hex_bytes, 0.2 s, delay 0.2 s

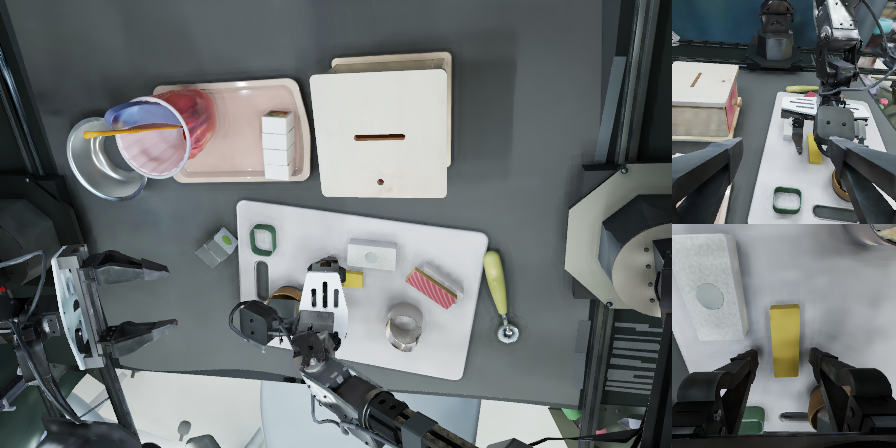R -164 696 -453, -20 98 0, -2 -1 -100, 48. L -325 500 -384, 96 28 3, 6 -8 -99, 61. Camera 714, -19 87 -45, 98 22 0

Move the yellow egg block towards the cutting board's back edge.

7F27F27F68007F3803C4B800800800800800800000
